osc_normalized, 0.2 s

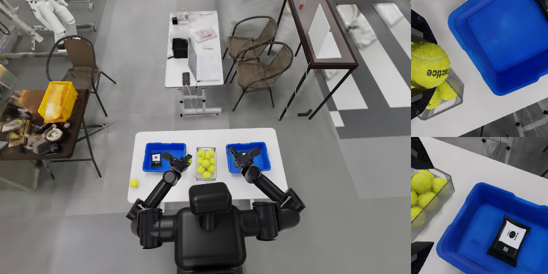R 467 -202 223, 44 15 -89, -79 -40 -46, 100. L 476 111 177, 42 -19 -89, 72 -53 45, 62. Camera -81 14 1602, 46 -2 -89, -6 -100 0

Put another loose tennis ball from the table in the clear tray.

[0.000, 0.000, 0.000, 0.000, 0.000, 0.000, -0.92, 0.027, -0.053, 0.020, 0.005, -0.009, 0.016, 0.03]
